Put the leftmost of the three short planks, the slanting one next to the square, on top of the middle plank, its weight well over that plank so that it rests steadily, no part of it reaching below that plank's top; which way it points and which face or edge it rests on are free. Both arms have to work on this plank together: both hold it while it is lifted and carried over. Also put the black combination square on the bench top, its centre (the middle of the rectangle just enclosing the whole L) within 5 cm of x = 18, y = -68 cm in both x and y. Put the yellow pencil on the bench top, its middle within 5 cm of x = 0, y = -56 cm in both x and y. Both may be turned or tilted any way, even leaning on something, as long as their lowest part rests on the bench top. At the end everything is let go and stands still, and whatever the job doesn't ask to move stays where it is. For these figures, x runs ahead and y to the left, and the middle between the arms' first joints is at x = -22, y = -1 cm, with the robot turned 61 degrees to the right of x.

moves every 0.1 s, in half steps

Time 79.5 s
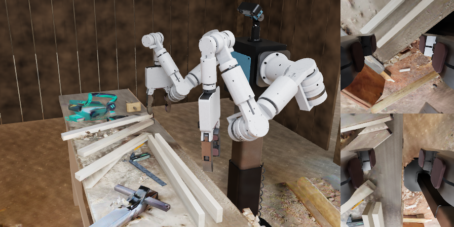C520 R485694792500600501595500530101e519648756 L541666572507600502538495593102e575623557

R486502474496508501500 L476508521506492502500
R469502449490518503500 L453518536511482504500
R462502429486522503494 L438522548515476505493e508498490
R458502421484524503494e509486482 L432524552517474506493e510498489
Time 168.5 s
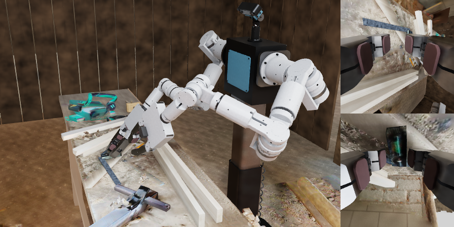C520 R426712688438576482530501405059e548667753 L462675625451568554475429566041e591627545

hold
hold
hold
hold
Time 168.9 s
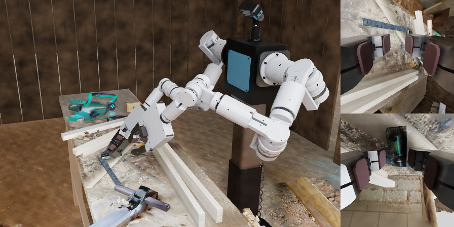C520 R426712688438576482530501405060e548667753 L462675625451568554475429566041e591627545

hold
hold
hold
hold
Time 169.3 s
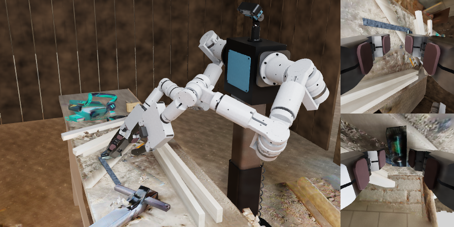C520 R426712688438576482530501405060e548667753 L462675625451568554475429566041e591627545

hold
hold
hold
hold
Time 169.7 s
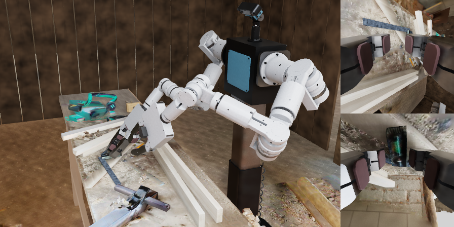C520 R426712688438576482530501405060e548667753 L462675625451568554475429566041e591627545

hold
hold
hold
hold
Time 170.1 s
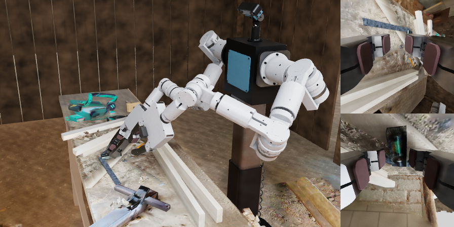C520 R426712688438576482530501405060e548667753 L462675625451568554475429566041e591627545

hold
hold
hold
hold
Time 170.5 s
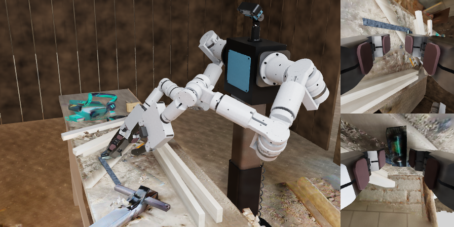C520 R426712688438576482530501405059e548667753 L462675625451568554475429566041e591627545

hold
hold
hold
hold
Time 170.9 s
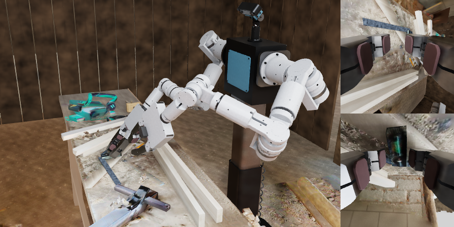C520 R426712688438576482530501405058e548667753 L462675625451568554475429566041e591627545

hold
hold
hold
hold
